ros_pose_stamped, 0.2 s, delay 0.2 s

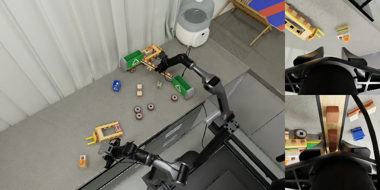R 562 -143 158, 51 49 -70, -50 84 23, 31. L 224 471 206, 54 39 -75, -58 81 0, 41. Camera -135 486 1302, 43 -30 -85, -58 -81 0
right_pose: {position: {x: 0.5622, y: -0.1434, z: 0.1579}, orientation: {x: -0.202, y: 0.900, z: 0.200, w: 0.331}}
right_gripper: {position: 0.0313}
left_pose: {position: {x: 0.2243, y: 0.4706, z: 0.2057}, orientation: {x: -0.285, y: 0.890, z: 0.108, w: 0.340}}
left_gripper: {position: 0.0414}

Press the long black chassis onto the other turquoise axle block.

right_pose: {position: {x: 0.5678, y: -0.1108, z: 0.1224}, orientation: {x: -0.223, y: 0.882, z: 0.243, w: 0.336}}
right_gripper: {position: 0.0000}
left_pose: {position: {x: 0.2242, y: 0.4706, z: 0.2057}, orientation: {x: -0.285, y: 0.890, z: 0.108, w: 0.340}}
